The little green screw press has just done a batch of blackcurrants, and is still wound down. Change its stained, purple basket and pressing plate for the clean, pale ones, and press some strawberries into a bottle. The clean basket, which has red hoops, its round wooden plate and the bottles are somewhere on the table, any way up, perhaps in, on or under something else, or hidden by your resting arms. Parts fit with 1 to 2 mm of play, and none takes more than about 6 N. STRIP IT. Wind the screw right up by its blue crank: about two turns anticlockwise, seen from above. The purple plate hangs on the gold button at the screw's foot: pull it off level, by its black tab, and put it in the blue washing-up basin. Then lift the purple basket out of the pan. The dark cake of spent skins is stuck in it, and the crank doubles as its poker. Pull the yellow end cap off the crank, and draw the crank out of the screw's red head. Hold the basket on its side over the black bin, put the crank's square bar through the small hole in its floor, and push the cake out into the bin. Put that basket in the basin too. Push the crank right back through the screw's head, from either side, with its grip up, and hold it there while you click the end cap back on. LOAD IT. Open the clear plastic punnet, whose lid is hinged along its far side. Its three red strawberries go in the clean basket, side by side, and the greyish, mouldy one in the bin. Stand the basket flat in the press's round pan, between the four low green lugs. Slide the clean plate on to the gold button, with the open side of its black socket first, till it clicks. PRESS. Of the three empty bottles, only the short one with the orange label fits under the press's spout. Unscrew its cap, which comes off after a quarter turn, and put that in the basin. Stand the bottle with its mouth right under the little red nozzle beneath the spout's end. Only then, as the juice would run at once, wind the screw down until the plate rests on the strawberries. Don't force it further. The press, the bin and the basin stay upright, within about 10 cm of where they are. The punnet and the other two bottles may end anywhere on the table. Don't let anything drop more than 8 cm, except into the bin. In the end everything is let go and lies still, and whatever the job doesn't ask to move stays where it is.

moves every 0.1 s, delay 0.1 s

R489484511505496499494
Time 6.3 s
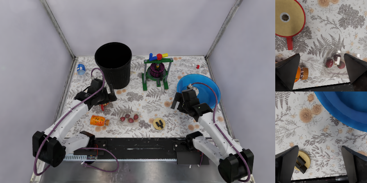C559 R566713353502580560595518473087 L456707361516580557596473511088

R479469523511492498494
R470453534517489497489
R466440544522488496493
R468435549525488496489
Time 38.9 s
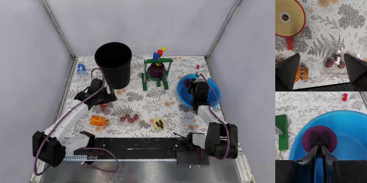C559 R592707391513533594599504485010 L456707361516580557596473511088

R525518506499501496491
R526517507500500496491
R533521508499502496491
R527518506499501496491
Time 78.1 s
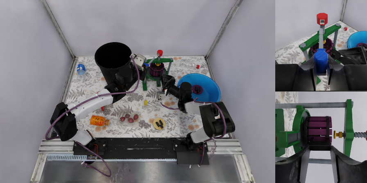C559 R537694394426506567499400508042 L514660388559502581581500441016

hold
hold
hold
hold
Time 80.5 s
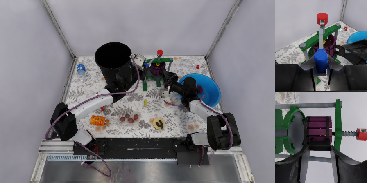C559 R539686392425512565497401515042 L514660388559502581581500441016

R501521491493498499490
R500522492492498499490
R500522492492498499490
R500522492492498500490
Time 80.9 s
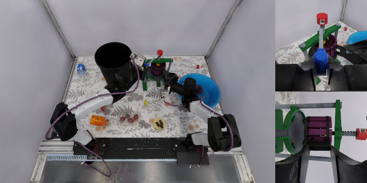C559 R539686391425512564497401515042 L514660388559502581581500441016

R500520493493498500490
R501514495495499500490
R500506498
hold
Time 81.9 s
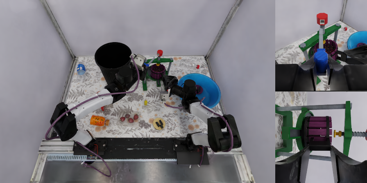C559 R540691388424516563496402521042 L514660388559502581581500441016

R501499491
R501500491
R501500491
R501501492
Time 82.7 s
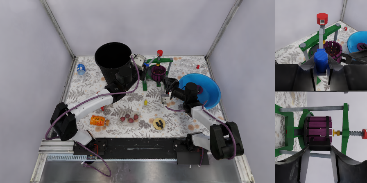C559 R540690384424516563496402520042 L514660388559502581581500441016

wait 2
R501499495
R501497490
R503494481499500500490
R504493476497500500490
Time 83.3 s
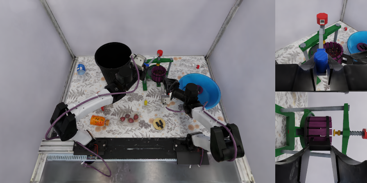C559 R541690381424516563496402520042 L514660388559502581581500441016

R504494474496500499490
R504498475494500499490
R503504479492500499490
R502511486492500499490
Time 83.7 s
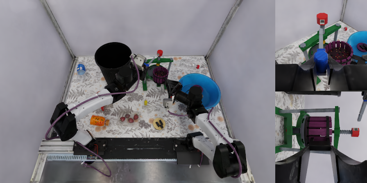C559 R542684373424514563497402519042 L514660388559502581581500441016

R501512489492500499490
R501510491493500499490
R501507490494500499490
R501503490495500499490
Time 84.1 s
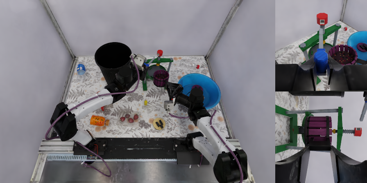C559 R543685370424518562496403523042 L514660388559502581581500441016

R500502491496500499490
R500502492496500499490
R500501494497500499490
R501500497
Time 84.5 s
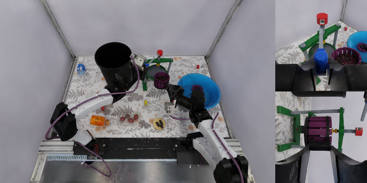C559 R543685367424520562496403526042 L514660388559502581581500441016

hold
hold
R498498502
R498497502
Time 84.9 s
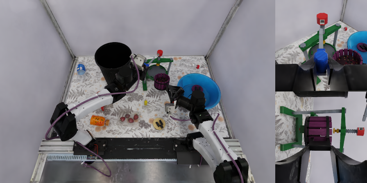C559 R544686366424521561495404527042 L514660388559502581581500441016

R499496502
R500496503
R500495502
R500494502
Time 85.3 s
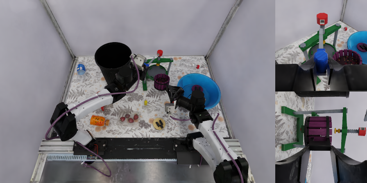C559 R544687366424522561495404529042 L514660388559502581581500441016

R500494502
R500496501
hold
hold
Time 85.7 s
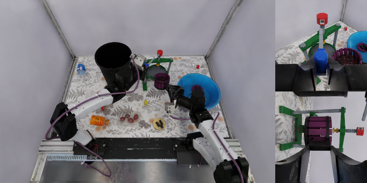C559 R544685367424521562495404528042 L514660388559502581581500441016

hold
L489498490499499501490
L478497480497497501490
L468496472496496502490
R492488503497498504490 L458491472495494502490
R484475505494495508490 L454490478494493502490
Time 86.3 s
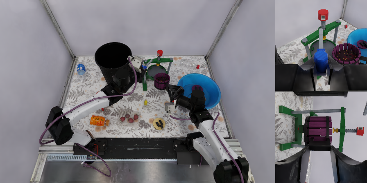C559 R543685367424521562495404528042 L508657382558503582582501442016

R477463507492493511490 L452497483492492504490
R481469505493494510490 L464509490491493505490
R480473502491493510490 L461514494489492506490
R479473501489492511490 L459514494489492506490
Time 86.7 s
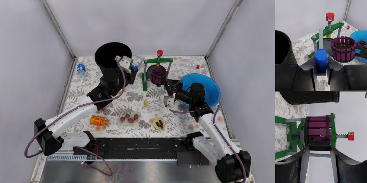C559 R538674370420517558502405532042 L498651377554504584584500446016

R474467503488491513490 L452510492488491506490
R480474501490493511490 L461504492491492504490
R480475501490493511490 L461499490492493503490
R480474503489492512490 L460496491492493503490
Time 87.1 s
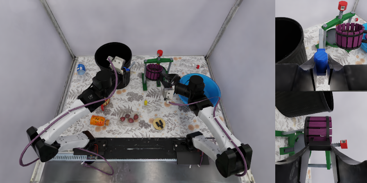C559 R532665372415514551510409540042 L486653374548513587588500452016

R477466508488491513490 L453492490491491503490
R482471506491493511490 L462489491494493501490
R483470508492493511490 L463488489494494501490
R484470510491493512490 L462491489493495501490
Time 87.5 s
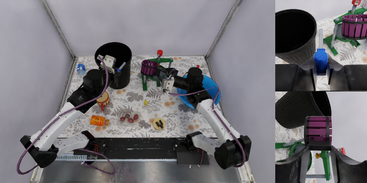C559 R527657376412510546516415549042 L474650372540518590591500460016

R482467516489492513490 L456493489491494502490
R486474512491494511490 L467493490492496501490
R489474514491494511490 L468491489493497501490
R490474517490494511490 L467492491492498502490
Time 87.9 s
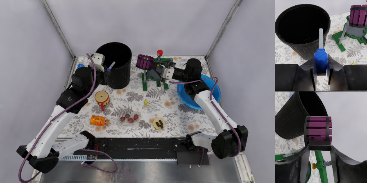C559 R522650382409505541522422558042 L463647371533523592594500466016

R489469525488494512490 L459491493491496502490
R493476520491496510490 L470492493493498502490
R497479523489497510490 L480496497493500502490
R500480527488497510490 L487502502493502503490
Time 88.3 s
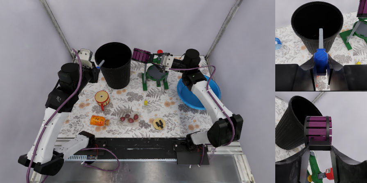C559 R518643389407500536526430566042 L451643370526527593596499473016

R499476536486496511490 L482502508493501503490
R501482528489498508490 L486500506495501502490
R500485527487498509490 L496500505496503501490
R498484527485497509490 L504500505498504501490
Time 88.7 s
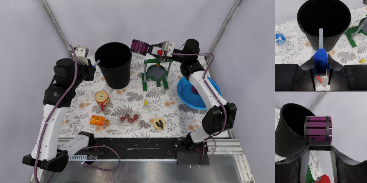C559 R517637399406496534530440574042 L446644373523532592597500476016

R496480531485497510490 L506501507499503500490
R492484535481498511490 L505502511
R487490534476498511490 L505501513
R477497527472497510490 L505499511
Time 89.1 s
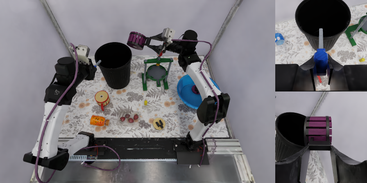C559 R514631410406491532532454582042 L447645375524534591597500475016

R470502521469496509490 L504499509
R463513509467497507490 L503498505
R458520502466497506490 L503497504
R469521501471500503490 L503498503
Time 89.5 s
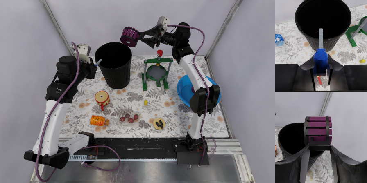C559 R503630415404490528529475592042 L447646376524534591597500475016

R471522501472501502490 L503498503
R472523502473502501490 L503498503
R474521502475503501490 L502498502
R470524501474503501490 L501498501
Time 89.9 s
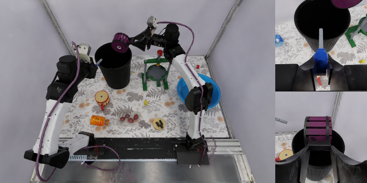C559 R493635414404493526526495596042 L448646377525534591596499474016

R468525499474502501490 L500497500
R469523498475501501490 L499497500
R481517501481502500490 L499497500
R486514502483503500490 L499497500
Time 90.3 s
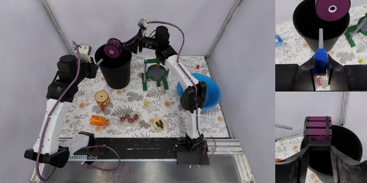C559 R482641412403497524524513596042 L448646377526534590596499473016

R490511502485503500490 L499497500
R490509502486503501490 L499497499
R490509502487502500490 L499498499
R490510501488502500490
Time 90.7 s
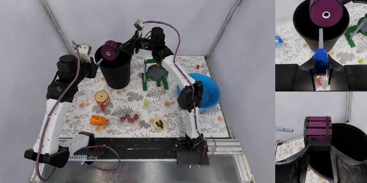C559 R479643412403499525525522594042 L448645377526533591596499473016

R490510500489501500490
R492510500490501500490
R493508500490501500490
R493507501491502500490
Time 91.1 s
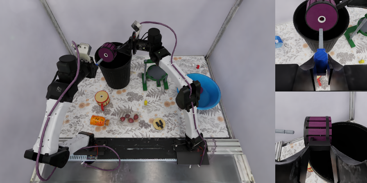C559 R475645411403500524523527593042 L448645377526533591596499473016

R496506501492502499490
R498505501493502499490
R500504502494502499490
R502504503495502499490
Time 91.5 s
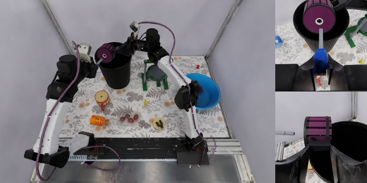C559 R474645411403500524523530593042 L448645377526533591596499473016

R502504503495502499490
R501505503495502499490
R501505502496502500490
R501504502497501500490
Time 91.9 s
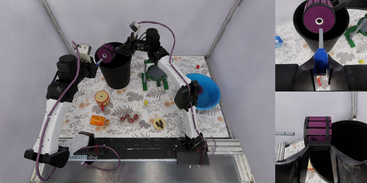C559 R474646411403502525524532591042 L448645377526533591596499473016

R501502501
R501502500
R500502500
R500502499
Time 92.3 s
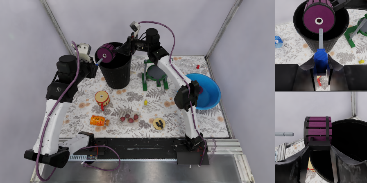C559 R474646412403502526525534591042 L448645377526533591596499473016

R500502499
R500502500
R500502500
R500502499
R499502499
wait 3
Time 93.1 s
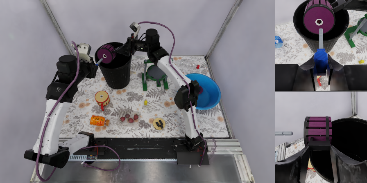C559 R474647412403502526525534591042 L448645377526533591596499473016

R500498500
L500504505499500501490
L500506510
L501509515498501501490
L501510518497500501490
L500510517
L502507514
R500498500 L502502512
